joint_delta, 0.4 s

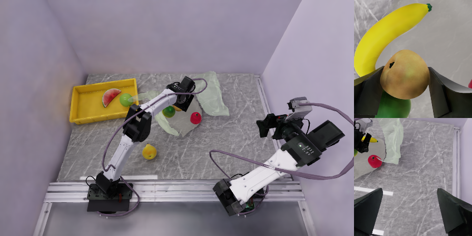R joints -62 47 74 -73 -65 -43, 187 -349 345, 94 16 -31, 17 -99 1, 84. L joints -38 145 129 -47 -14 -5, 472 -15 37, 51 -8 -86, -44 -88 -18, 64. Camera -177 8 952, 52 -1 -85, -1 -100 1

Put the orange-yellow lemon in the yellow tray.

R500500500500500500501 L499517661375498499493
